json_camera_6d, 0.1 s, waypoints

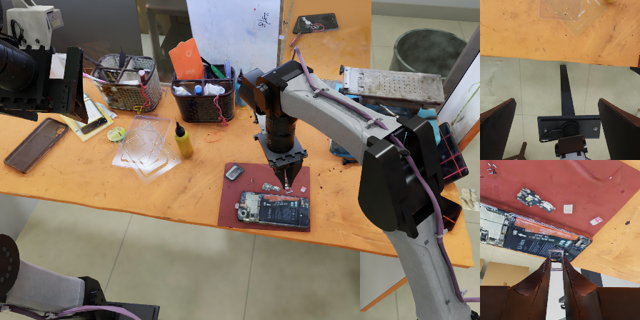R 99 45 741, 8 60 80, 95 -28 12, 12. L -301 -77 558, 10 10 99, 99 6 -11, 87. Camera 712, -4 -56 -83
{"right": {"position": [0.099, 0.045, 0.741], "rotation": [-0.295, -0.752, 0.589, 0.952, -0.280, 0.119], "gripper": 0.012}, "left": {"position": [-0.301, -0.077, 0.558], "rotation": [0.069, -0.993, 0.093, 0.992, 0.059, -0.109], "gripper": 0.087}}

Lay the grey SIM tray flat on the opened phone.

{"right": {"position": [0.085, 0.063, 0.711], "rotation": [0.017, -0.816, 0.578, 0.999, -0.016, -0.051], "gripper": 0.009}, "left": {"position": [-0.301, -0.077, 0.558], "rotation": [0.070, -0.993, 0.092, 0.992, 0.059, -0.109], "gripper": 0.087}}
